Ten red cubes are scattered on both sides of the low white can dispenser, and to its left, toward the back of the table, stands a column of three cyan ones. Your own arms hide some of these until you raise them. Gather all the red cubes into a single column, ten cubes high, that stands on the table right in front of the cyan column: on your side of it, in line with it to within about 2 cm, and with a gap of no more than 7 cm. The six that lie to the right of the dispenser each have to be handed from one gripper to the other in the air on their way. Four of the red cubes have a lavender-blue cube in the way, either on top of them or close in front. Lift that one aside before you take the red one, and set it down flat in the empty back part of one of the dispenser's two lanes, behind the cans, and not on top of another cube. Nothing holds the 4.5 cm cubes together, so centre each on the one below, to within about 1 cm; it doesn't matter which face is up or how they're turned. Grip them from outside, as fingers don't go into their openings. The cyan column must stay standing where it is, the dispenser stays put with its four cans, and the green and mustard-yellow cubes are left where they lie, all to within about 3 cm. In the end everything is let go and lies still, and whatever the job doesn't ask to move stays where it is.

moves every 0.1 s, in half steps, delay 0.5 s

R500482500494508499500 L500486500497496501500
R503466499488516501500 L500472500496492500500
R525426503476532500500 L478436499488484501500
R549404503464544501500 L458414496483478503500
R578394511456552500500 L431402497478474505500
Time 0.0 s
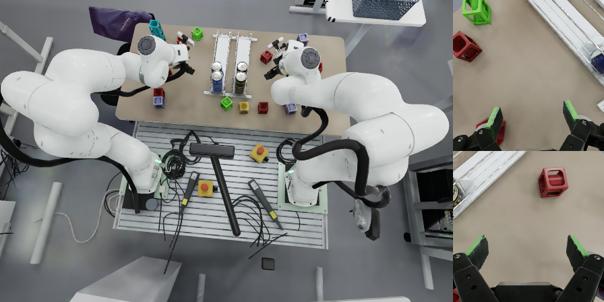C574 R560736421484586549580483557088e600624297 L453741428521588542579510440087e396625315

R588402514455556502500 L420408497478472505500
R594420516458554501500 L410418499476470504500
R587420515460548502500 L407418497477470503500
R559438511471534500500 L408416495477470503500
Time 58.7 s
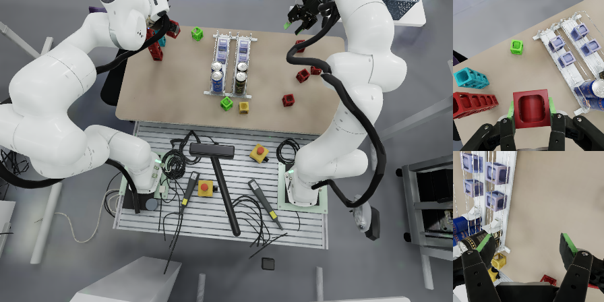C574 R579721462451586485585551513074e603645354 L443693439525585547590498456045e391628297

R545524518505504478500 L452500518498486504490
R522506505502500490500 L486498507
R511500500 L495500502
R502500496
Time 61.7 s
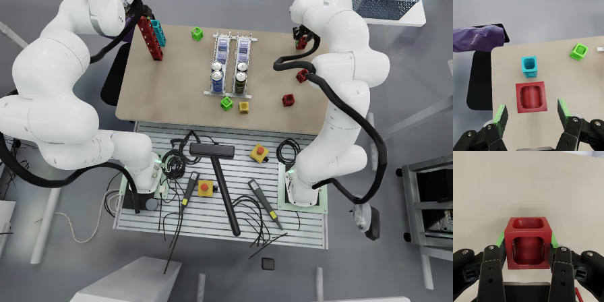C574 R602750472499600500600501507045e596649358 L410693454504586550600500492074e396626305

R402432454488490550490 L631478463502542496500
R401432451487490549490 L632484465501542498500
R400434450487490549490 L633486468502542496500
R399436452488490550490 L633488473502540496500
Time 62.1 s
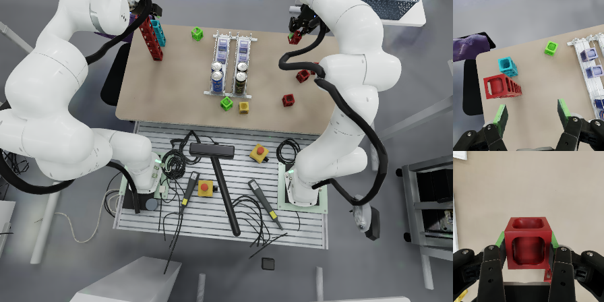C574 R585732464473596492595528511045e598643352 L429681444513586550597500475074e394628296

R401436453488490550490 L633488473502540496500
R400438450487490547490 L635490473502542496500
R400438450487492547490 L635490473502542496500
R400438450487492549490 L626492474502540496500
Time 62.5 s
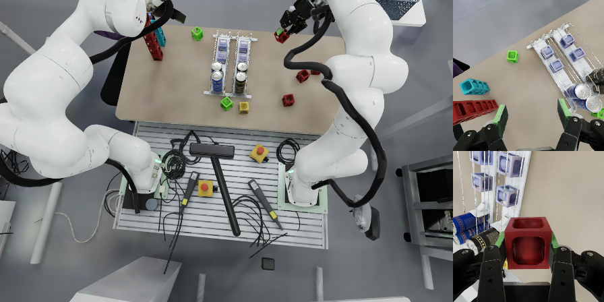C574 R564717453442579480578561513045e601641350 L457677436529585545584500446074e391627298

R402438449488492550490 L621490476501538498500
R406442455490492546490 L586494484501526498500
R412448458490492542490 L554494492501516498500
R441462471491494529490 L518498495500508500500
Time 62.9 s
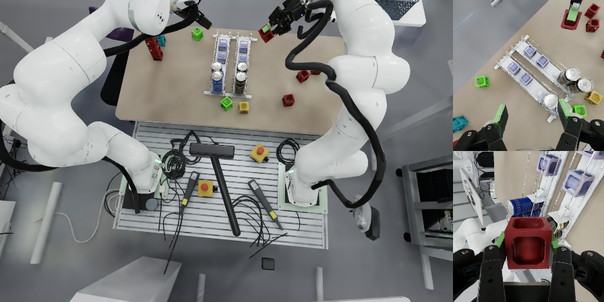C574 R542704442421552468552585512045e601641349 L485675430543583535564499423074e393626307

R465478486494496519490 L506496496
R487488499499500508490
R496494500
R501496503
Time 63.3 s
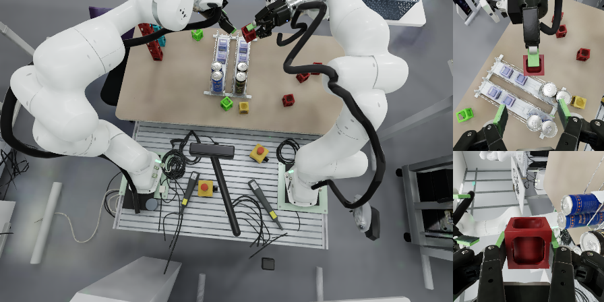C574 R521692431411521459520598506045e600640348 L507674425551582526545500411074e399625316

hold
hold
hold
hold
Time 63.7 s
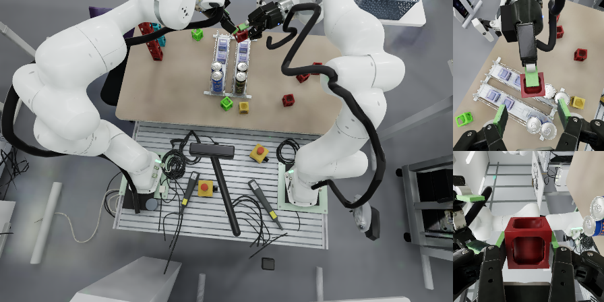C574 R515688428410509456509600503045e599641349 L508674425551582525543500410074e399625317

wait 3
L513516501
L524534504
L540558514
L546570521
L535552516501500498460
L522530510501500498460
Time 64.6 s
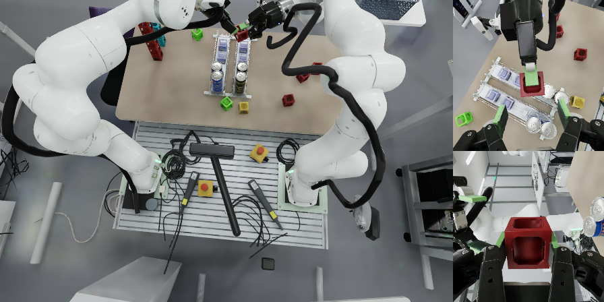C574 R515687428410509457509600503045e600641349 L508674425551582524543500410074e400626318

L504504502501500498460
L500500500501500498460
L500500500501500498460
L501500498500500500460
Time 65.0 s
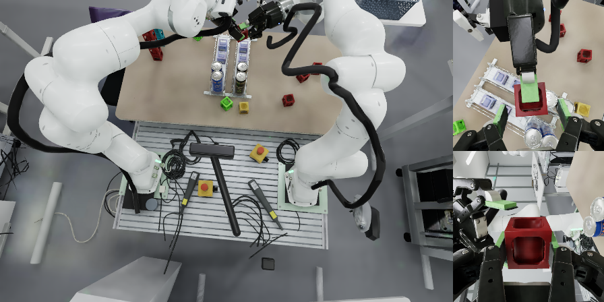C574 R515687428410509457508600503045e600641349 L516686428551583524543500410072e404626323

R500500500499500502529 L501500498500500500460
R502500501499500502529 L501500498500500500460
R516498509500500500529 L486502492
R533498515501500498521 L472502485
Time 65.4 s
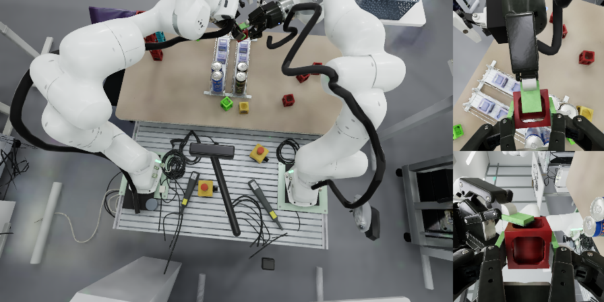C574 R515687428410509457509600503045e600641349 L518688429552582524543499410045e406626325

R563504516502498496512 L429502481500496500490
R580516512502498496500 L400502479500492500490
R596544491509502475500 L374502493499480502490
R603566467514506454500 L371500503499470502490
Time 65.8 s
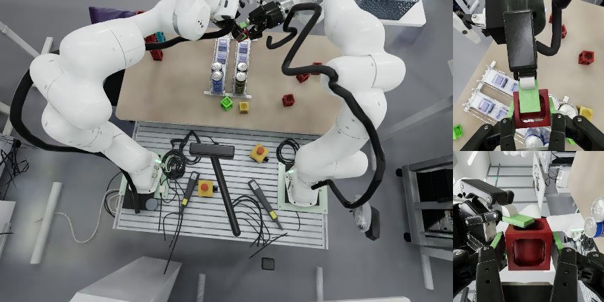C574 R515687429410508457508600503057e600641349 L518688428552582524543499410045e405626324

R596574443521510439500 L373498519498464504490
R591578436522510437500 L373498524498462504490
R589590435522510437500 L373496528498462504490
R589588435519508438500 L371494527498462504490
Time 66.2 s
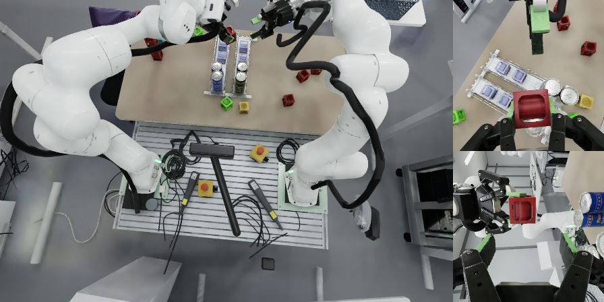C574 R528690432410513458512599504074e603641348 L502688425551582526547499412045e398626316

R589584430520510437500 L373494528498462504490
R587582430522510437500 L374494531498460504490
R586582427522510437500 L377496534497460503490
R588580426522510437500 L376494536497462503490
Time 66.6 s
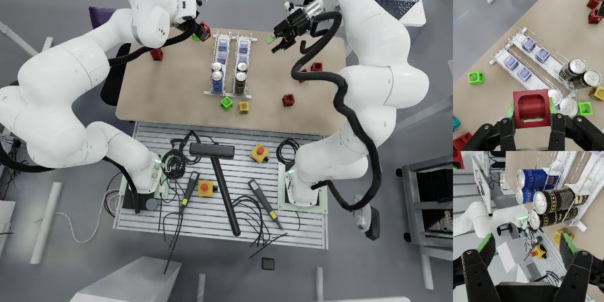C574 R549705422422554468552584515074e602631331 L476688430541583537569498427045e391626303

R586572431521510439500 L376492536497462503490
R582566432519508443500 L376490536498462505490
R559544452514506460500 L386492534498464505490
R539528472509504475500 L394494535497466503490
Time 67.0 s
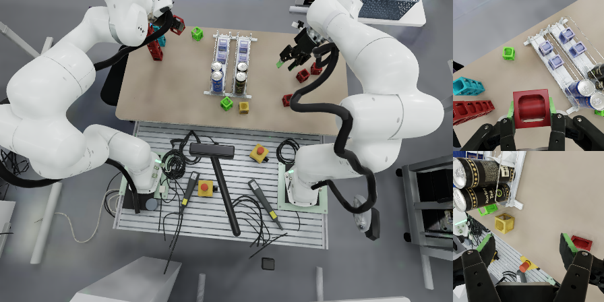C574 R568722408453587483584549521074e598625307 L449686436528584546587498450045e390628296

R519508491504502491500 L427496526497476501490
R508502497 L452496518499486502490
L485498504499494502490
L492500503
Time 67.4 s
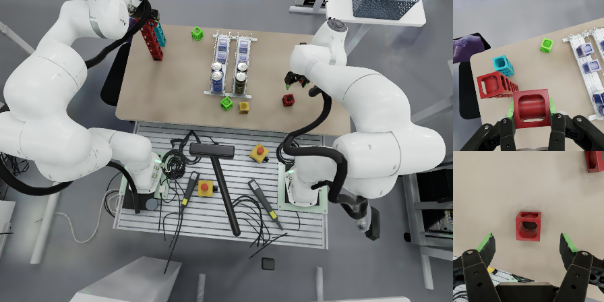C574 R584737395492600497598508520074e594625287 L423685444513586550597499477045e393628295

hold
hold
hold
hold
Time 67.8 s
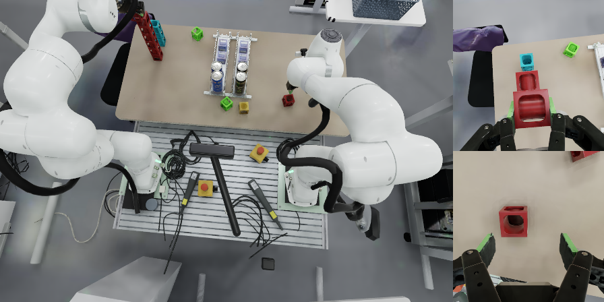C574 R588739392499600500598501519074e592626282 L410684448505586550600499491045e395627297

hold
hold
hold
R490512498 L501502518
R482526496 L501504536
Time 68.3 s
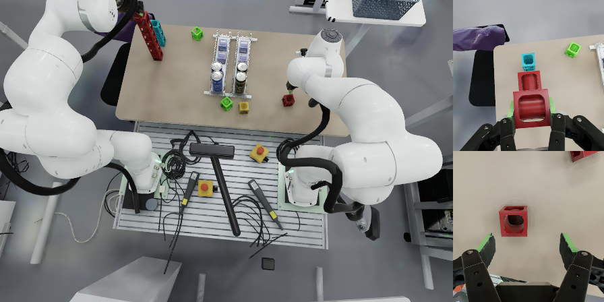C574 R588739392499600500598501519074e592626282 L409684449505587550600499492045e395627298

R471552496 L502516549
R466570498 L504524550
R478576499 L501524527
R494572504 L500520509
R505548504501500498460 L499510497502500501529
R502530505499500497460 L499504497502500501529
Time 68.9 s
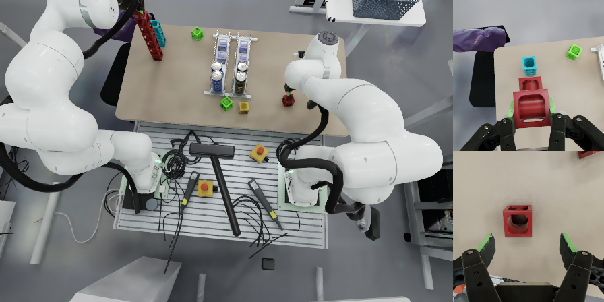C574 R585742391499600500598501519074e592626283 L410685453504587549600500492045e396626302

R500510504501500498460 L499500497500500500529
R500504504500500500460 L499500497500500500521
R501484503500500500460 L499484488500500500511
R502466501500500500460 L498468479
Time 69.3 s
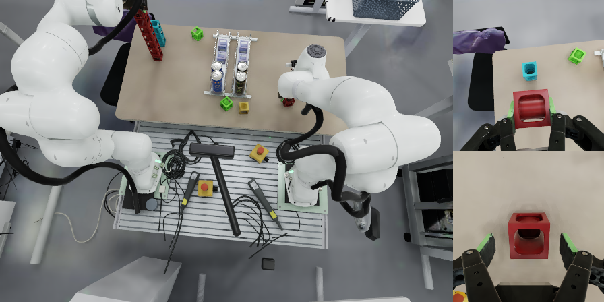C574 R582756390499600500598501518072e592625292 L410690458504587549600500492045e396626308

R481426513497498507460 L502442461
R460402521494496517460 L508430453
R430394538487494538490 L549438450500510500500
R421402543481492553490 L584454450501518498500
